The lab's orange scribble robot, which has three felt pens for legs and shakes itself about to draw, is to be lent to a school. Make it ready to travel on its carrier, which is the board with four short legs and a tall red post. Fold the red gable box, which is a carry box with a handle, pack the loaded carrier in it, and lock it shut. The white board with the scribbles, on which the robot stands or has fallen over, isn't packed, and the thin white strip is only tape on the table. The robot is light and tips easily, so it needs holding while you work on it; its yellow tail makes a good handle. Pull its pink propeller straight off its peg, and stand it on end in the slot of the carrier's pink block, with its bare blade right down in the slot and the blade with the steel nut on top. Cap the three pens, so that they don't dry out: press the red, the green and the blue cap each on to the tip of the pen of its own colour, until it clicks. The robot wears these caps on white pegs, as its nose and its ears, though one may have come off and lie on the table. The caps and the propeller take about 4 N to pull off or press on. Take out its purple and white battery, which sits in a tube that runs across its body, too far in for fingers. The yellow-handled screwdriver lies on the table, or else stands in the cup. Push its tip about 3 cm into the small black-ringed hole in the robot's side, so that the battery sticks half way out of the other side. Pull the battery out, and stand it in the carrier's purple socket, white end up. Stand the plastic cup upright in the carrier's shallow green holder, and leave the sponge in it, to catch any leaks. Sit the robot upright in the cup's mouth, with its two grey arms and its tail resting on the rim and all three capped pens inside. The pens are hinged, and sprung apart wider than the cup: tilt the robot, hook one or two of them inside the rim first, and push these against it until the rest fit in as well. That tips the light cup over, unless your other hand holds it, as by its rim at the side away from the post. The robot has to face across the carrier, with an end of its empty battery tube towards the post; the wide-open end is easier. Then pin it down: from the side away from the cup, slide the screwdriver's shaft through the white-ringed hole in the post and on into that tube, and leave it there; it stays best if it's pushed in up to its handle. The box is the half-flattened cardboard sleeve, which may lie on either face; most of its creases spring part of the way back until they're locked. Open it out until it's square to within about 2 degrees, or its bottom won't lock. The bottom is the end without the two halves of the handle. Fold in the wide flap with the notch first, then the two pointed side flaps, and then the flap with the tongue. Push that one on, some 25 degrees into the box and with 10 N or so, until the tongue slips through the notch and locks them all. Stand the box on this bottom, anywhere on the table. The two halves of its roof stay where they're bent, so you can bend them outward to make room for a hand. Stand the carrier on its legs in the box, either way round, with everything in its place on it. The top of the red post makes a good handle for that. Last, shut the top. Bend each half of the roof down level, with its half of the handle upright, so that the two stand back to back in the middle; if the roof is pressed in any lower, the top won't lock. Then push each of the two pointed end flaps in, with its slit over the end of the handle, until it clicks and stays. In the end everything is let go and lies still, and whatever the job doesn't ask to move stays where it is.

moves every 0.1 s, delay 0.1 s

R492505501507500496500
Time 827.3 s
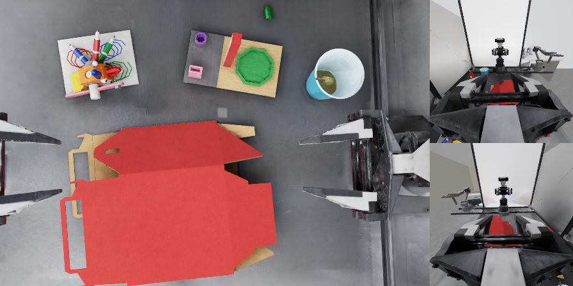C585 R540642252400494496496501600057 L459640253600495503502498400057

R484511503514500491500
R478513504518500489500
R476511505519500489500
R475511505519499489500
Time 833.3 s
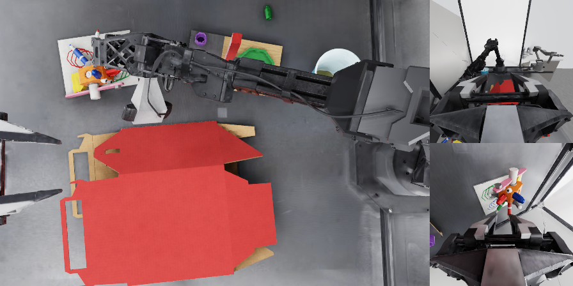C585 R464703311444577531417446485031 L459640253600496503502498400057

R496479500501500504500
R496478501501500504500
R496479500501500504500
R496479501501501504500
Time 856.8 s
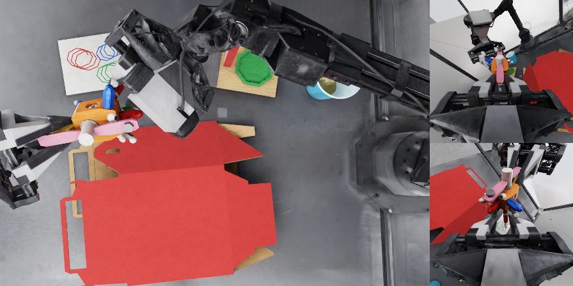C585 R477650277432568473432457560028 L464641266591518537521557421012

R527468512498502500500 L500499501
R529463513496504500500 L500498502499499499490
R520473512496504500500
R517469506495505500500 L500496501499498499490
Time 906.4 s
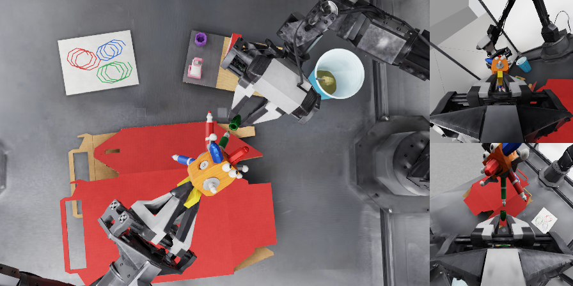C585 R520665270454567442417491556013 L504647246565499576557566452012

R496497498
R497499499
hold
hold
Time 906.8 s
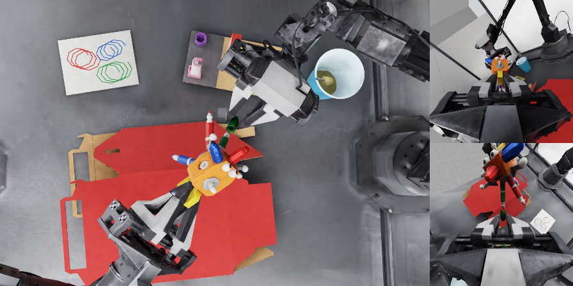C585 R519664269453567442417489555013 L504647246565499576557566452012

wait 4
R499500499
R499499497
R498499496499500500490
R498498496
R498497496
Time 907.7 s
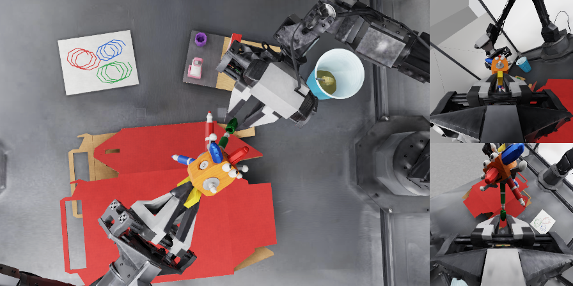C585 R518664268453566442417490555013 L504647246565499576557566452012

R497496495
R497495494
R497494494
R497493494
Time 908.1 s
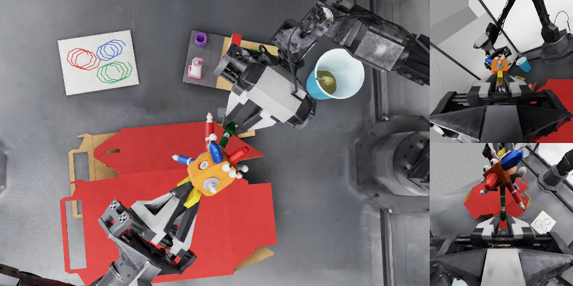C585 R517663267453566441417490555013 L504647246565499576557566452012

R497492493
R498494494
R498494495
R498492494
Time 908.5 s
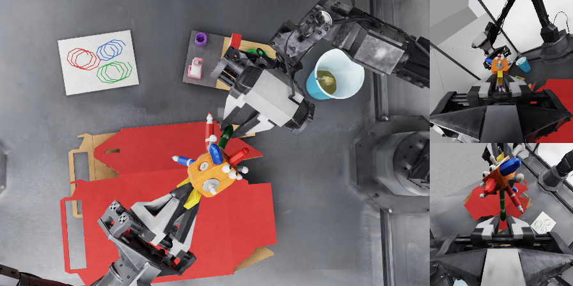C585 R516662265454566441417491555013 L504647246565499576557566452012

R498492493
R499493495
R499494496
R499495496
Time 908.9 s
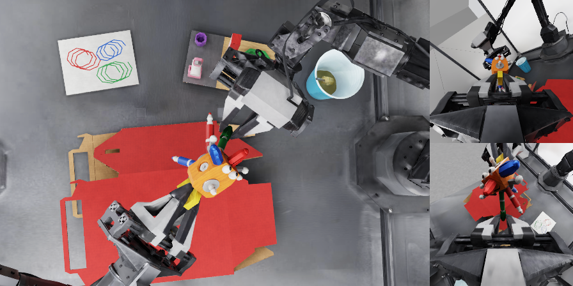C585 R516661265454567442417491555013 L503646246565499576557566452012

R499494496
R499494496
R499494496
R500495496
R500495496
R499495496
R500496496
R500496496
R500496496
R500496496
R499496496
R499496497
R499498498
R499498498
R499498498
R499498498
R499498498
R499497497
R498495496
R498495496
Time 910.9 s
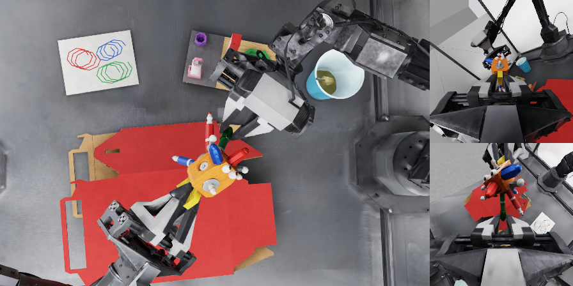C585 R516660264453567442417490555013 L503646246565499576557566452012

R498496496
R499498499
R500500501
R502502503
R503504504
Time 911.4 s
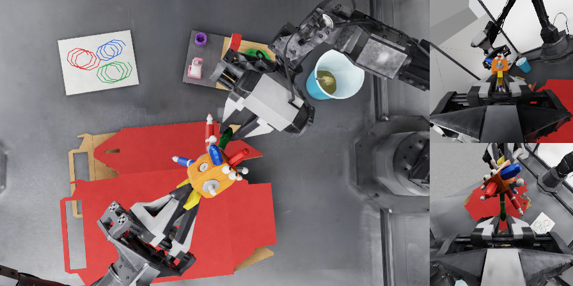C585 R516660264453567442417490555013 L503646246565499576557566452012

R503504504
R502503504
R502504503
R502504503
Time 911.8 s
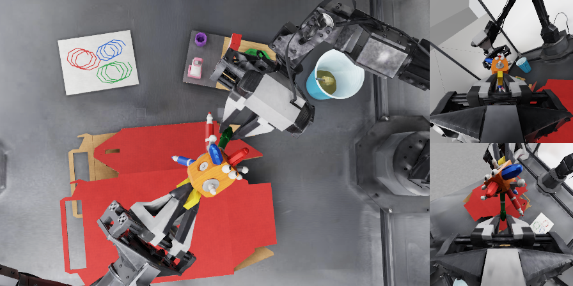C585 R516660264453567442417489554013 L503646246565499576558566452012

R502504503
R502504503
R502504503
R502503503
R502503503
R502503502
R502503503
R502503503
R502503503
R502503503
R502503503
R501503502
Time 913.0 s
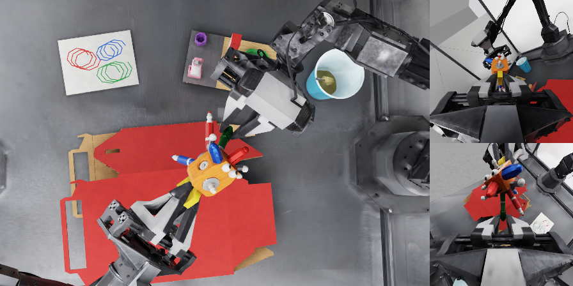C585 R516660265453566442417489555013 L503646246565499576558566452012

R501503501
R501502501
R501502501
R501502501
R501502501
R501502501
R501502501
R501502501
R501502501
R501502502500500499515
R501502501500500499515
R501502501500500499512
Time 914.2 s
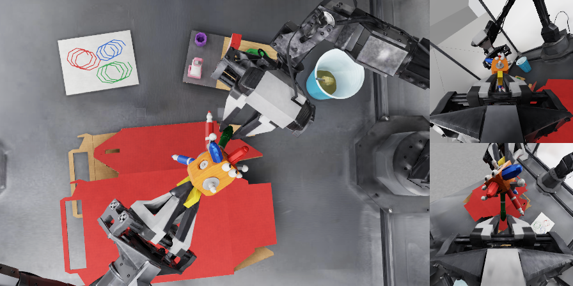C585 R516660265453566441417490555020 L503647246565499576557566452012

R501502502
R501502502
R501502502
R500502502
R507492511
R515482519
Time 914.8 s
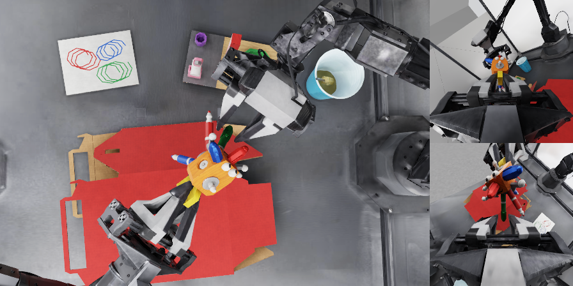C585 R516660265453565441417490555027 L503647246565499576558566452012

R513482519
R513476514498502503500 L500500500501499498490
R515470509495501505500 L500500500502498496490
R512475506497501505500 L500500500501498497490
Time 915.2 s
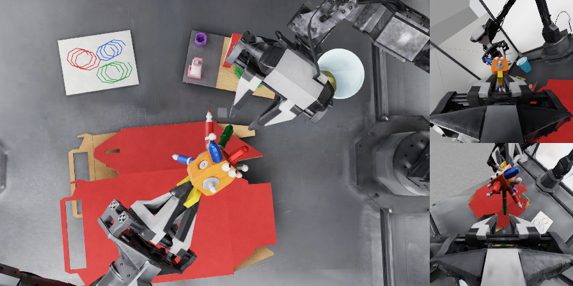C585 R522654269452563439417491555027 L503647246564498577559566453012

R508474501496503508500 L499501500502497492490
R505473494495504512500 L500500499504495488490
R504480494495504509500 L500500499504496490490
R498486493497504506500 L500497499502497493490
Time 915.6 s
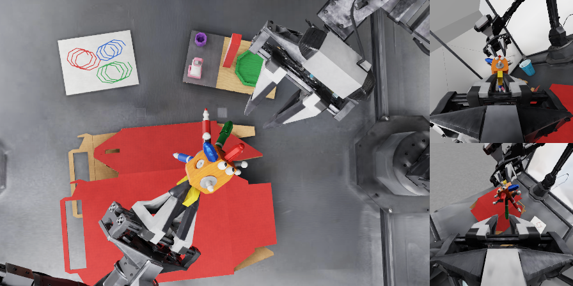C585 R525644268444554437420485558027 L503648247560489579566563459012

R493490491498503504500 L501495499501498495490
R492492490499502503500 L501496499501498496490
R493494490499501502500 L501497499500499496490
R494495492499502501500 L501497500499499496490
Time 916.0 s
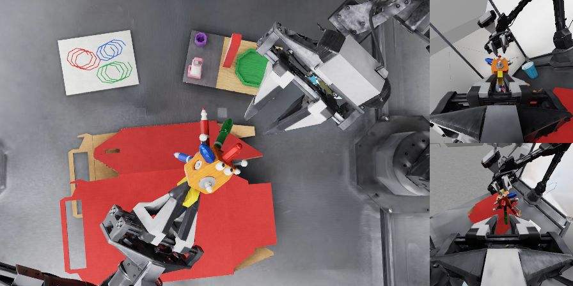C585 R523639265438549438423480561027 L503648247557484580570561462012

R494497493499502501500 L501496500500499497490
R495498494 L501497500500499497490
R495498494498501500500 L501497500500499497490
R495498495498501500500 L501497500499499497490
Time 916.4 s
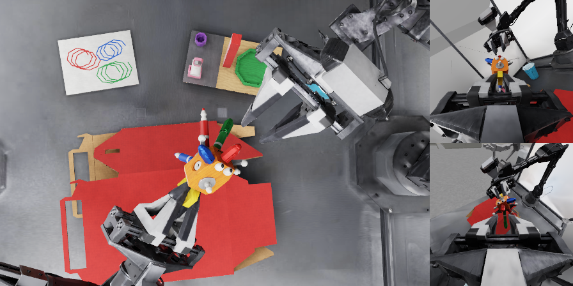C585 R522636263436547439425478563027 L503648246556482581572559464012

R495499495 L501496501499499497490
R497501497 L501497501
R498502498 L501497501
R498503500 L501497500
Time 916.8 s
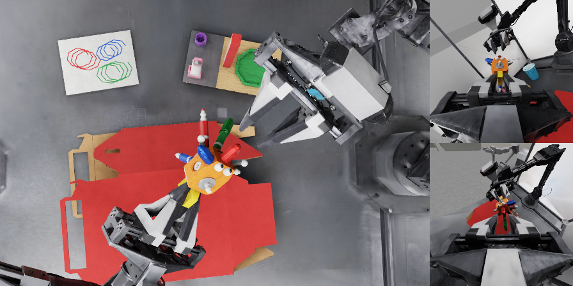C585 R521635261435545439426478563027 L503648246556481581573559464012

R498503500 L501497500
R498503500 L501497500
R498503500 L500497501
R498503500 L500496501
R498503500 L501497501
R498503500 L500497501
R499503500 L500496501
R499502501 L500497501
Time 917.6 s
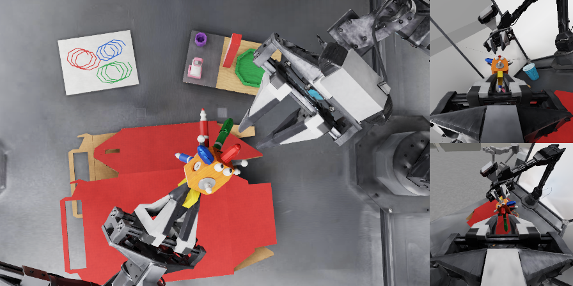C585 R521635261435545439426479563027 L503648246555480581573559464012

R499502501 L501497501
R499502501 L501497501
R499502501 L500497501
R499502501 L500496501
R499502501 L501497501
L501497501
L500497500
L500496501
L501497501
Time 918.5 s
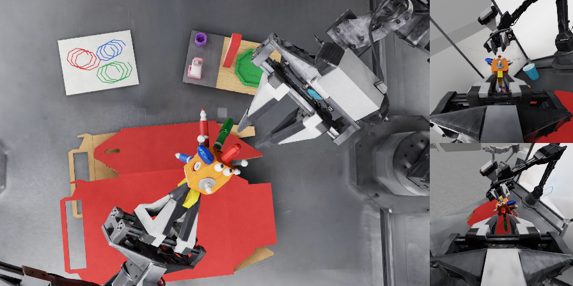C585 R521636261435546439425479563027 L503648246555480581573559464012

L500497501
L501496500
L501497501
L501496501
L501496501
R496504497 L500496501
R493508493 L500497500
R494508493 L500497500
R495509493500500501500 L501496501
R495509494 L501496501
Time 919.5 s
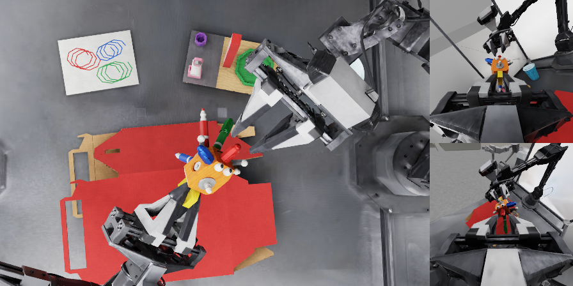C585 R518637260435546439426478563027 L503648246555480581573559464012

R495509494 L500496501
R496508495 L501497500
R497507495 L501497501
R496508495 L501496501
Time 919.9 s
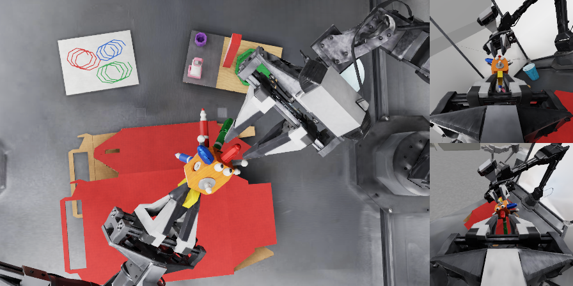C585 R516638258434545440426478564027 L503648246555480581573558464012

R496508494 L501496501
R497508495 L501497500
R499506497 L501497500
R500504499 L500496500
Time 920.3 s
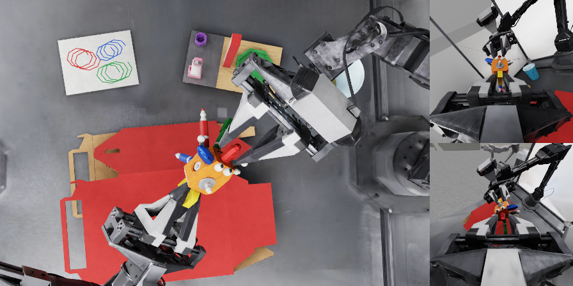C585 R515639256434545440426478564027 L503648246555480581573558464012

R501504499 L500497501
R501504499 L500498501
R501504499
R501504499
R501504499 L500498501
R501504499 L500498501
R501503499
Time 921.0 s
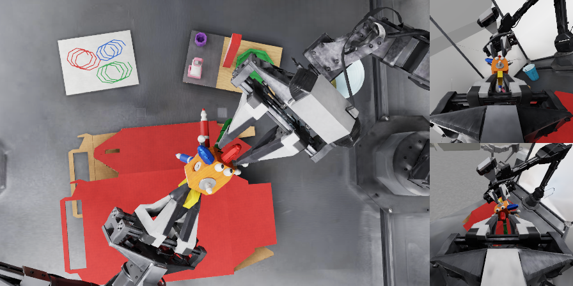C585 R515640256434545439426478564027 L503647246555480581573558464012

hold
hold
hold
hold
R500500501500500500473
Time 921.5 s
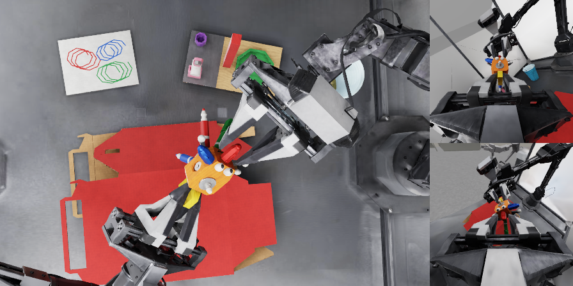C585 R515640256435545439426478564027 L503647246555480581573558464012

R500500501500500500473
R501500500500500500486
R501500500500500500486
R500500500500500500486
R507495507
R515489513
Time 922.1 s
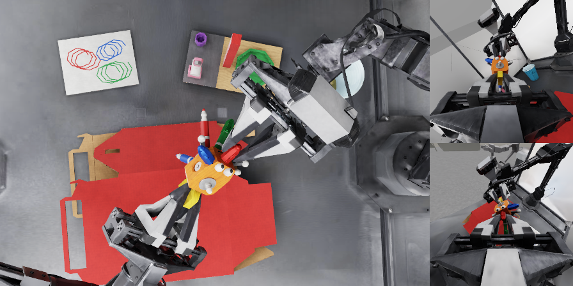C585 R515640256435545439426479564014 L503647246555481581573558464012

R517483516497501497490 L499499500502502503490
R515478515495502495490 L498499499505503506490
R509474509491504491490 L497498497509506511490
R504472506488505488490 L496499496512508515490
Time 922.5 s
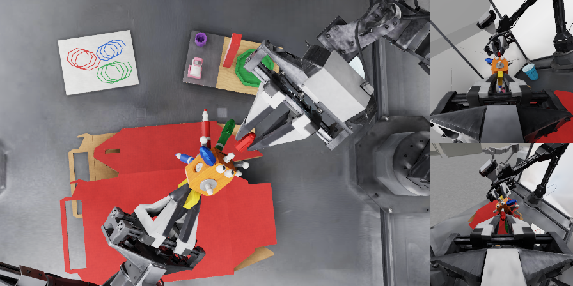C585 R519636260437545437426487566014 L503647246558481579570561464012

R501476504486505487490 L496500494513510517490
R500480504486505487490 L496500493513510517490
R500483505485505487490 L496501492514510517490
R500485505485505487490 L495501492513511517490
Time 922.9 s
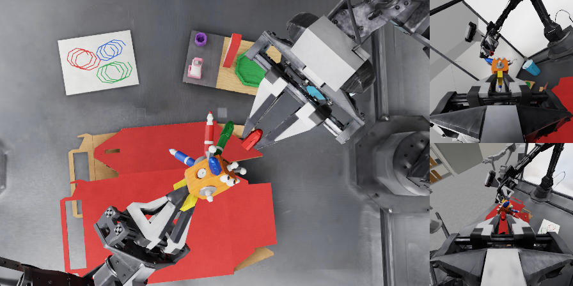C585 R520630260441544432430513570014 L502646245569482570553579468012

R499489505485506487490 L495502491513511517490
R500492504485506487490 L495502491513511517490
R500496504485505487490 L496503491513510517490
R500498505485505487490 L496504492513510518490
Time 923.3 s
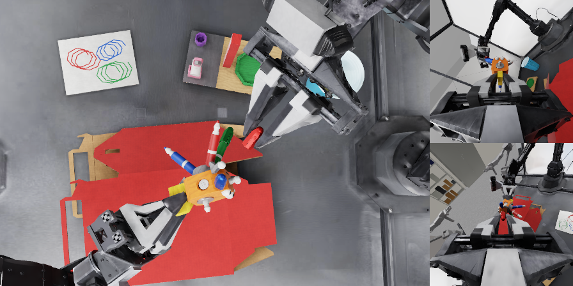C585 R520628260444540427439540569014 L501645242580487559532592477012

R499502505485505487490 L496505492513510518490
R500505504485506487490 L495505493513510518490
R500511504485506487490 L495505494512509517490
R501514504486505488490 L496506496511508515490
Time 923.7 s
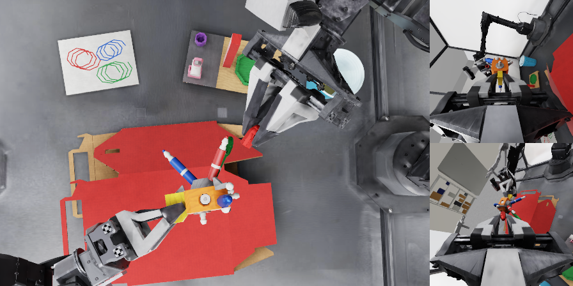C585 R520629261447536423452562562014 L500644239588496547510599490012

R501511504490504491490 L497507498508506512490
R501509503493503494490 L498507500506504510490
R501508503494503495490 L499507500504503508490
R501508503494502495490 L499508500504503507490
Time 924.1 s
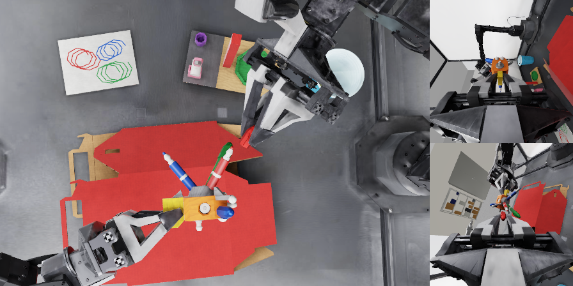C585 R520634261447532421463575555014 L499643238591503541496600499012

R501507504495502496490 L499508500504503507490
R501507504495502496490 L499508500504503507490
R501507503495503496490 L499508500504503507490
R501504503496502497490 L499508500503502506490
